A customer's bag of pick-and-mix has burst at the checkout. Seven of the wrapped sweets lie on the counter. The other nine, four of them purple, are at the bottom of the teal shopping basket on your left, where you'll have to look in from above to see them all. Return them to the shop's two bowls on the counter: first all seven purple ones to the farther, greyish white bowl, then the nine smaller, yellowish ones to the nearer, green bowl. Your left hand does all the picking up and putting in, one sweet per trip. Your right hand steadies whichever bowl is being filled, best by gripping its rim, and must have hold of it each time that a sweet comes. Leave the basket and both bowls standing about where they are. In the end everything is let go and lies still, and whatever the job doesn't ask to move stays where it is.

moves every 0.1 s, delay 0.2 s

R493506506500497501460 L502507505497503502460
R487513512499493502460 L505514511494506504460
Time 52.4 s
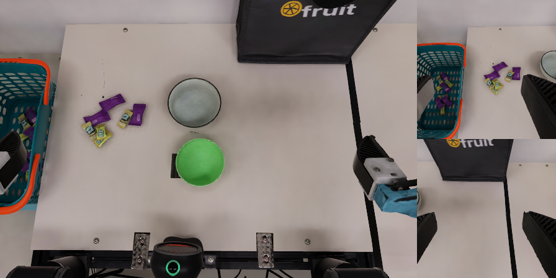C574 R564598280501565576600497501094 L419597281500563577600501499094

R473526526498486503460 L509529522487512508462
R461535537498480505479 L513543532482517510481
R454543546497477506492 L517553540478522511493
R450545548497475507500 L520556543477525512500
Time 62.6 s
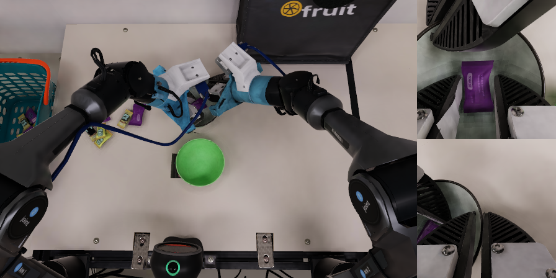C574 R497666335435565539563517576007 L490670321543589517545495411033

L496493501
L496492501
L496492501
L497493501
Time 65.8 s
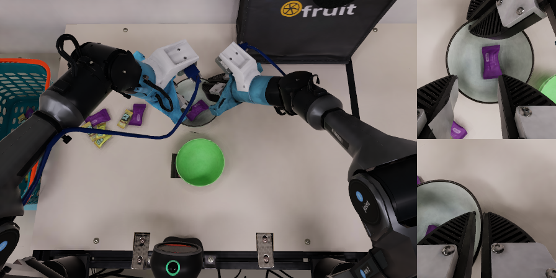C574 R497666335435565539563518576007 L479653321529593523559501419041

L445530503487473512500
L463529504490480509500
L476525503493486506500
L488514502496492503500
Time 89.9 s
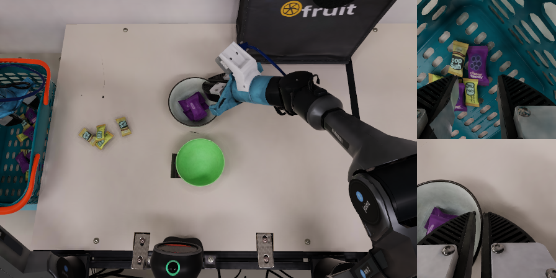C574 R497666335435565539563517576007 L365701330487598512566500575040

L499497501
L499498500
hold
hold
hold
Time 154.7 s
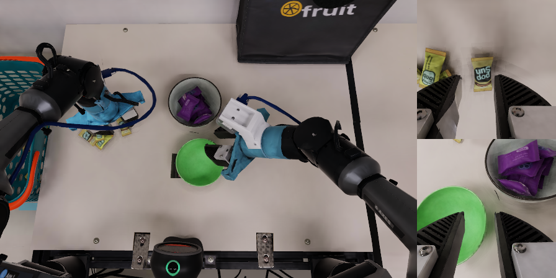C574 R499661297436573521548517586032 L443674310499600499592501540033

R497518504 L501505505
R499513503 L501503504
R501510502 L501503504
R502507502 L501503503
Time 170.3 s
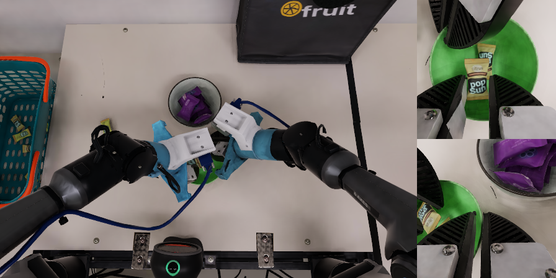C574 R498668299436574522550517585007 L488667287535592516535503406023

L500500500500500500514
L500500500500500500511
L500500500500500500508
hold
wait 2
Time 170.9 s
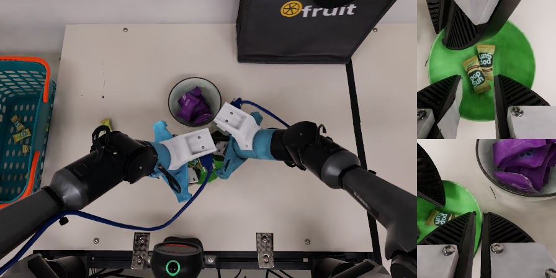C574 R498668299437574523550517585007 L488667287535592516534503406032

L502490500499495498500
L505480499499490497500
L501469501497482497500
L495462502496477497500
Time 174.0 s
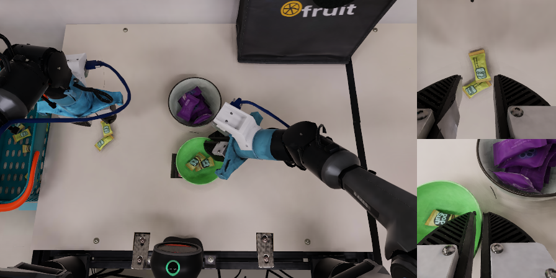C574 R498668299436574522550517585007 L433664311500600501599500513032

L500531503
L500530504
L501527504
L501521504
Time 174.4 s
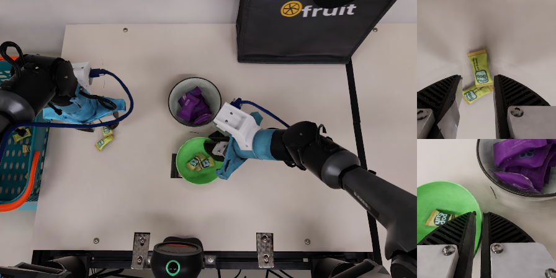C574 R498668299436574522550517585007 L433671309500600499599501513032

L501517504
L501511503
L501507503
L501505502
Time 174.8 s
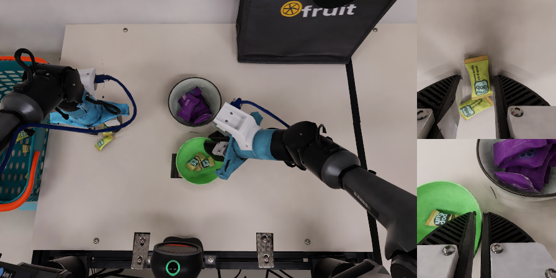C574 R498668299436574522550517585007 L433677309500600500599501513032

L501504502
L501504502
L500504502
L500504502
L501504502
L501504502500500500468
L500503501500500500468
L500503499499499500479
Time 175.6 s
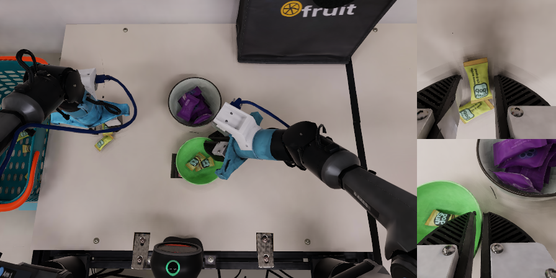C574 R498668299436574522550517585007 L433678310500600501599500513027

L500503499499500500479
L500503499499500500479
L500503499
L500503499
L500503499
L500503499
L500503500
L500503499
L500503499
L500503499
L505492499504504500490
L510482498508508500490
L527467492516517499490
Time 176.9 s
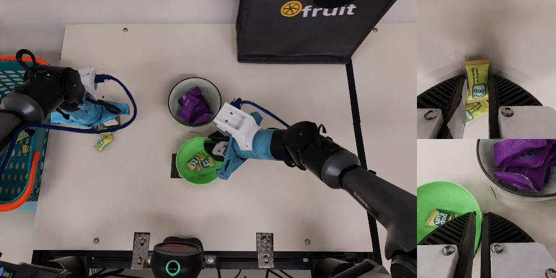C574 R498668299436574522550517585007 L433678310500600501599500513022

L544451487523524498490
L559448482526529497490
L567452478526530495490
L571459473525530494490
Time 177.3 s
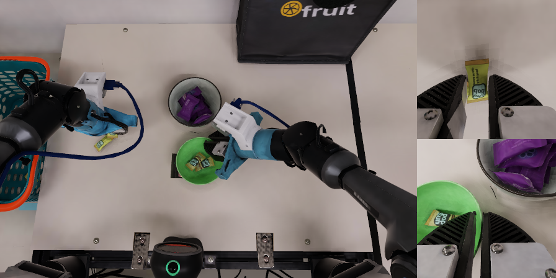C574 R498668299436574522550517585007 L442670306503599517600498496022

L572462471524530492490
L572464472523528491490
L572464472522528490490
L564476474518525491490
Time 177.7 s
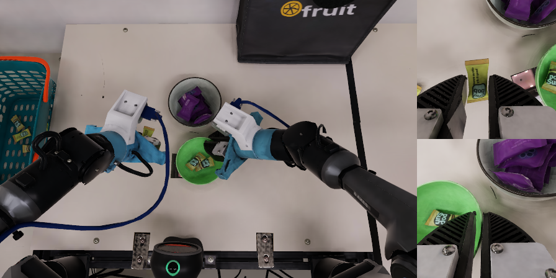C574 R498668299436574522550517585007 L465659297518591538592498460022

L556487476515522492490
L542508480506513495490
L532525482499506499490
L518531488491494503490
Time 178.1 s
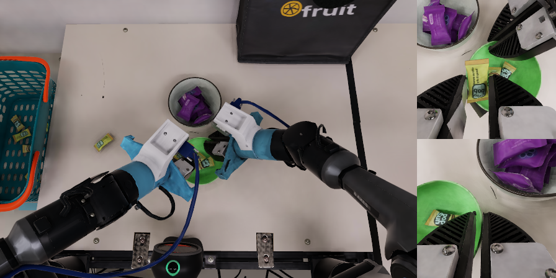C574 R498668299436574522550517585007 L485655289537580546577501436022

L509528492487485505490
L505513497489483504490
L504501500492484503490
L503494501496490501490
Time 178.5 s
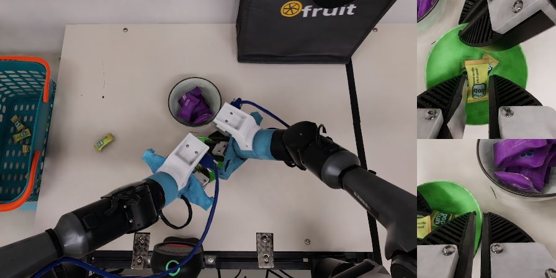C574 R498668299436574522550517585007 L491667284531586540580499440022

L502493500498494500490
L502493500
L503493500
L503492500
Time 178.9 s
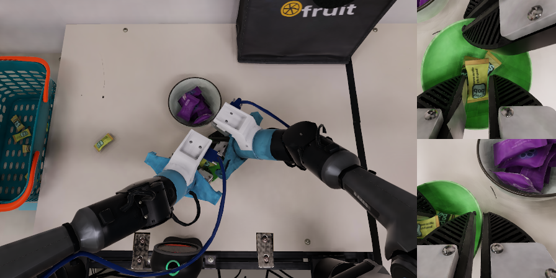C574 R498668299436574522550517585007 L491668284525589539586498448022

L503492500
L502493500
L501495500
L501496500
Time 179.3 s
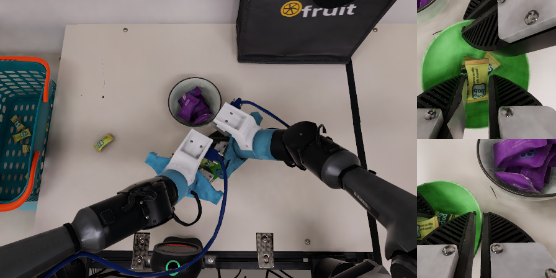C574 R498668299436574522550517585007 L492667284525589539586498449022

L501496501
L501497501
L501498500
L500499500
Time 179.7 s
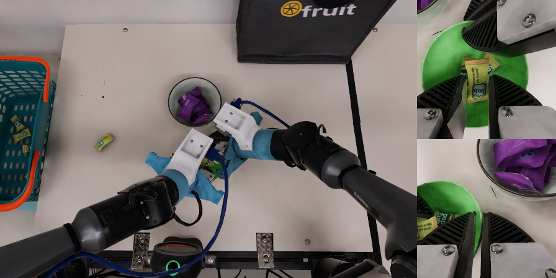C574 R498668299436574522550517585007 L492667284525589539586498450022

hold
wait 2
L500500500500501500514
L500500500500501500511
L499500500500501500509
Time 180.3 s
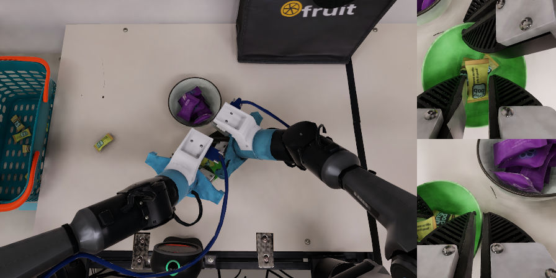C574 R498668299436574522550517585007 L492666284525589539586497450023

L500501500
L499501501
hold
L499500501503506503500
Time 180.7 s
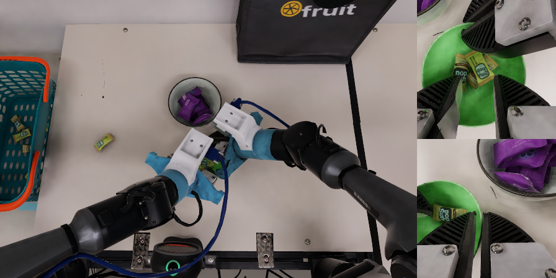C574 R498668299436574522550517585007 L492666284526589539586497450032

L499498502506512506500
L498491503510520511500
L497484505514527515500
L490471506514527516500
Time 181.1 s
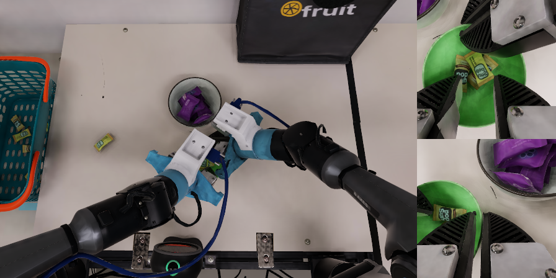C574 R498668299436574522550517585007 L492665284526588539582501443032

L484461508512524515500
L469466511505515514500
L456477513497507512500
L439496515489498512500
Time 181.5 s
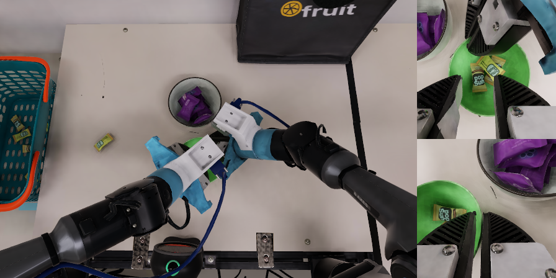C574 R498668299436574522550517585007 L489656286524586544561522424032

L429508516484494512500
L424515517481492511500
L424518517481493509500
L428520516480493507500
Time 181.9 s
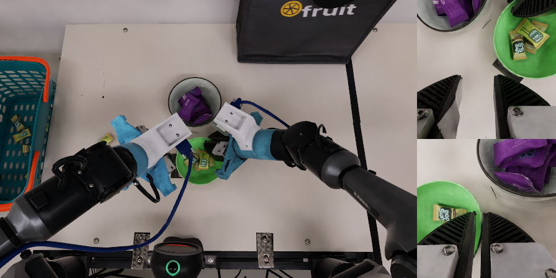C574 R498668299436574522550517585007 L468654292512593534560521423032

L432522514480494507500
L443519511482495505500
L451517509484496503500
L466513506488498502500
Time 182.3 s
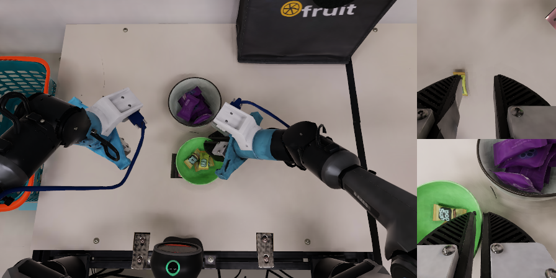C574 R498668299436574522550517585007 L444660299502599515566510426032

L476510503490499501500
L488506501494500501500
L495504498495500500500
L499503497497500500500
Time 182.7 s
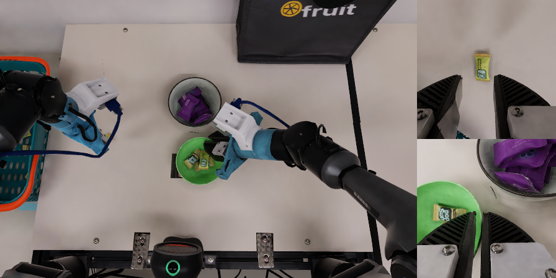C574 R498668299436574522550517585007 L432663302500600505568504427032

L499503497497500500500
L500503497
L500503497
L500502498
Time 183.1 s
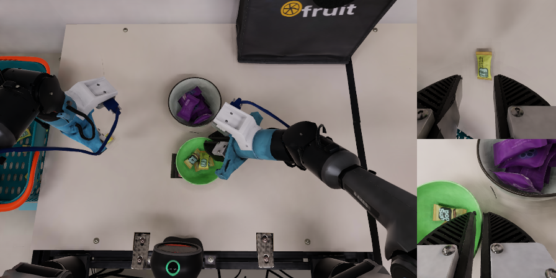C574 R498668299436574522550517585007 L432663302500600504568503427032

hold
hold
hold
hold
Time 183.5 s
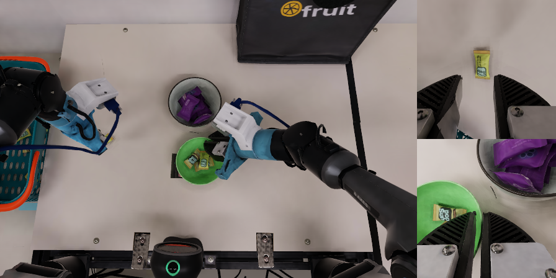C574 R498668299436574522550517585007 L432664301500600502568502427032

L501509500
L502517501
L502526501
L502532501
L501530500
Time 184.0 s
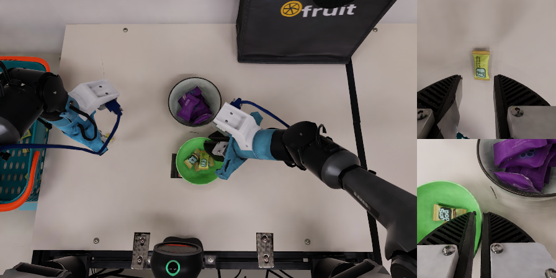C574 R498668299436574522550517585007 L432666301499600500568501427032

L501527501
L501520501
L501516501
L501510500
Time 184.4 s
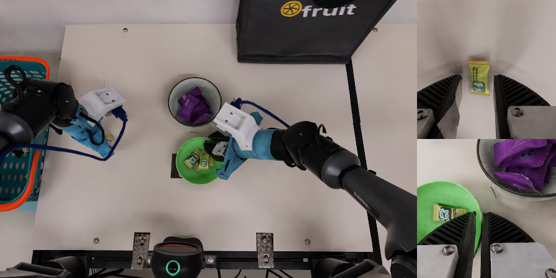C574 R498668299436574522550517585007 L432675301499600500568500427032

L501506499
L500504499
L500504499
L501504499
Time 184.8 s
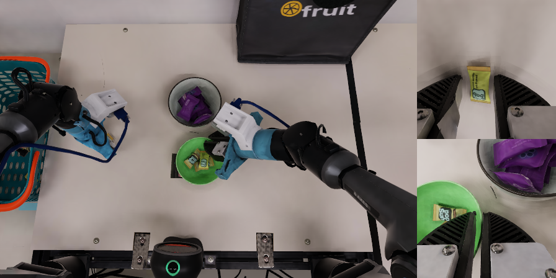C574 R498668299436574522550517585007 L432678302499600500568501427032

L501504499
L500504499
L500504499
L500504499500499500468
L501503499500499500468
L500504499500500500479
L500503499500500500479
L500503499500500500479
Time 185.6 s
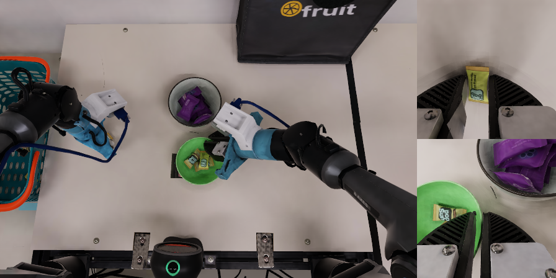C574 R498668299436574522550517585007 L432678302500600500568501427022

L500503499
L500503499
L500503499
L500503499
L500503499
L500503499
L500503499
L500503499
L504493497503500499490
L508483495506500497490
L525466490510500494490
L542452488514501491490
L559452485516502487490
L569458480514502486490
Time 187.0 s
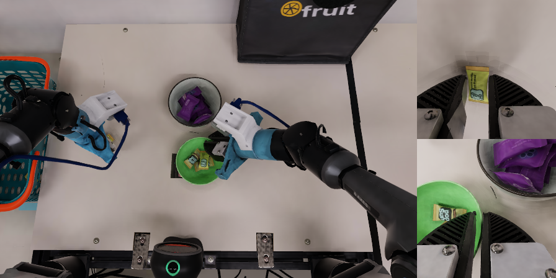C574 R498668299436574522550517585007 L436672300503600507568503426022

L574465479513503484490
L576467480513503483490
L576471481512503483490
L576475481511503483490
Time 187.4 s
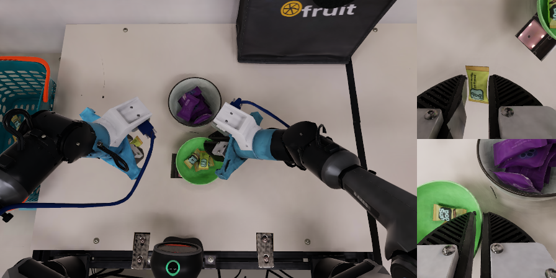C574 R498668299436574522550517585007 L458659294518596521565505424022

L566488484509502485490
L556498487508502487490
L537515491504500493490
L523529494500498497490
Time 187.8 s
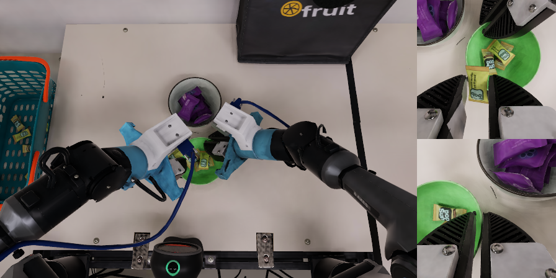C574 R498668299436574522550517585007 L482654287535589530562502422022

L510530496498497501490
L504524497497497502490
L502511499
L502503501
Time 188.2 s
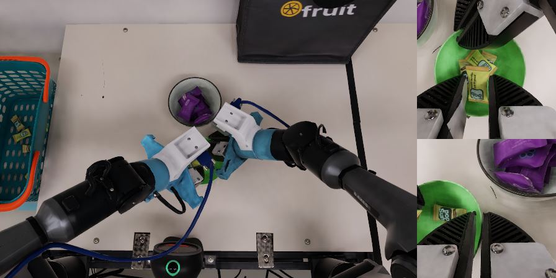C574 R498668299436574522550517585007 L489663285536588530564500423022

L502499501
L502498501
L502498501
L502498501
L502498501
hold
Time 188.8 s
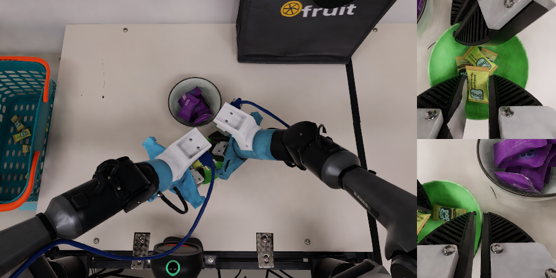C574 R498668299436574522550517585007 L489665284535589529565499424022

hold
hold
L500500500500500500514
L500500500500500500512
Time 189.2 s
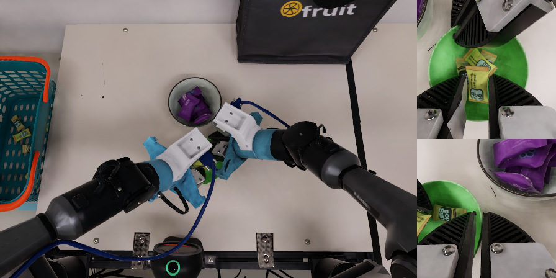C574 R498668299436574522550517585007 L490665285535589530564500423022

L500500500500500500509
hold
hold
hold
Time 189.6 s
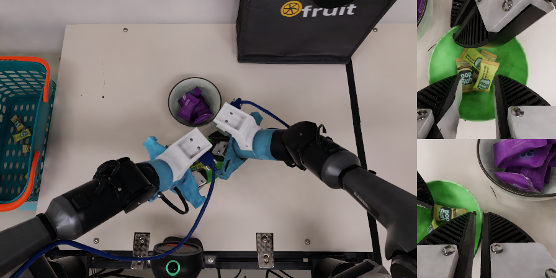C574 R498668299436574522550517585007 L490665285535589530564500423033

L500489502501502500500
L501478503502505501500
L487465507502507503500
L473455510503509505500
L449460512501507507500
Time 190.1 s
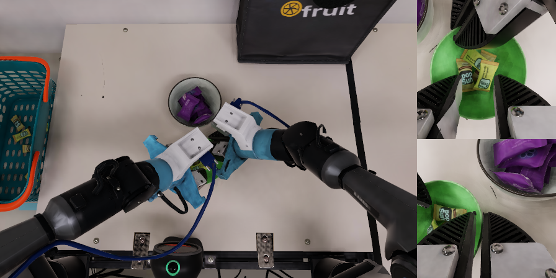C574 R498668299436574522550517585007 L489662285535589529562501421033

L433469511499506509500
L422481509498504509500
L420488508497503509500
L420493507497502509500
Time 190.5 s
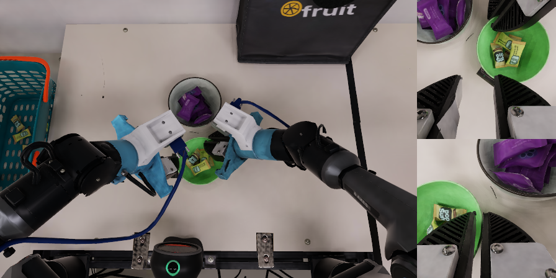C574 R498668299436574522550517585007 L473651290530591529557507418033

L419497505496502509500
L419498504496502508500
L420498505497503507500
L422497507497503507500
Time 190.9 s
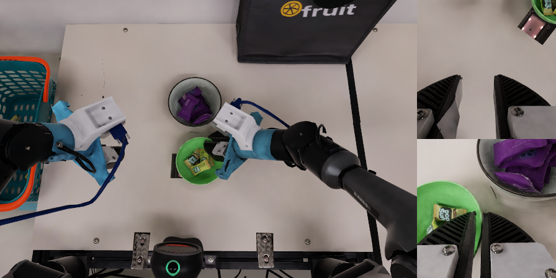C574 R498668299436574522550517585007 L444649294520595526556511418033

L422498508497503506500
L422503508496503505500
L422507508495504505500
L425516508494505504500
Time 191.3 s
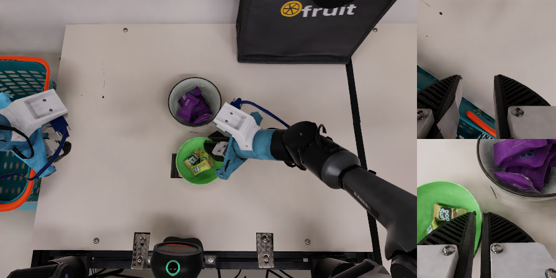C574 R498668299436574522550517585007 L417649297511597524555514418033

L426523508494505503500
L431536508493506502500
L436546509492507502500
L444557510492507502500
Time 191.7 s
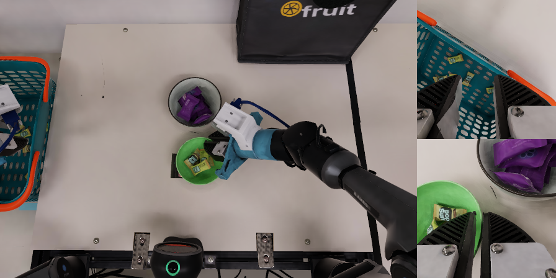C574 R498668299436574522550517585007 L391655300508598518552511415033

L451563511493508503500
L460566510494508504500
L466566510495508505500
L474557509496507505500
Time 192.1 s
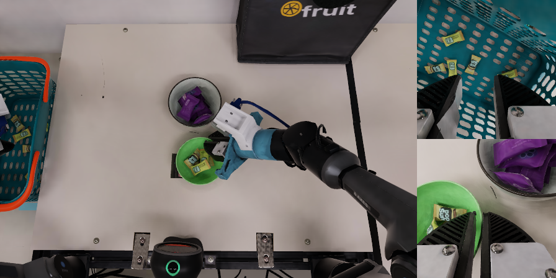C574 R498668299436574522550517585007 L373675303507600507546503411033

L479549508497507505500
L485535506498506504500
L490525505499505503500
L494512504499503502500
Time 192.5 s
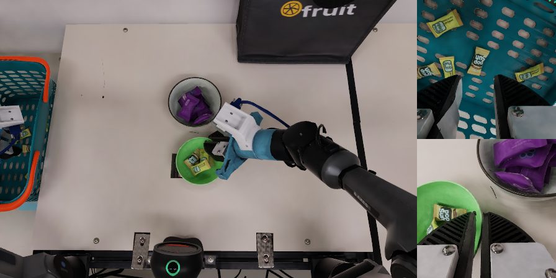C574 R498668299436574522550517585007 L365695305502600502540501408033

L497504503
L498500502
L499499502
hold
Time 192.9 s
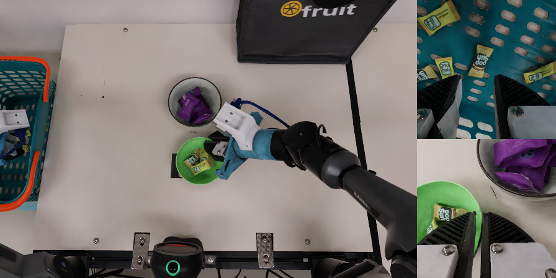C574 R498668299436574522550517585007 L364700306499600501537501407033

hold
hold
hold
hold
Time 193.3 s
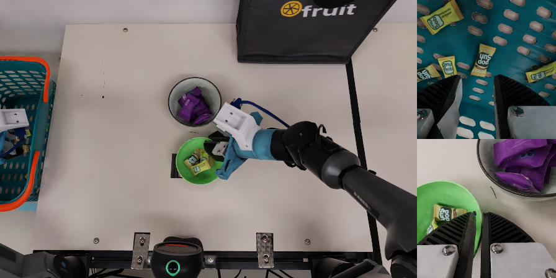C574 R498668299436574522550517585007 L363700307499600501537502407033

L501500498
L501500498
hold
hold
hold
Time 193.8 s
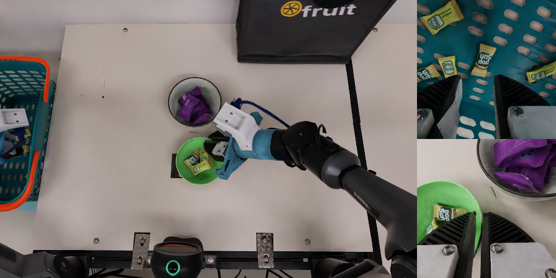C574 R498668299436574522550517585007 L363700307499600501537501407033

hold
L503508500500506500500
L505517501500512500500
L506526502500513500500
L506531502501512500500
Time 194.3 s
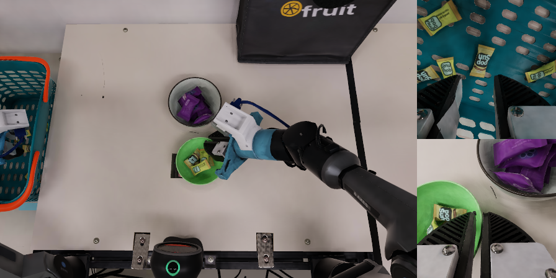C574 R498668299436574522550517585007 L364701306500600500534500406033

L504530501501507500500
L503526500501503500500
L502520501
L502516501
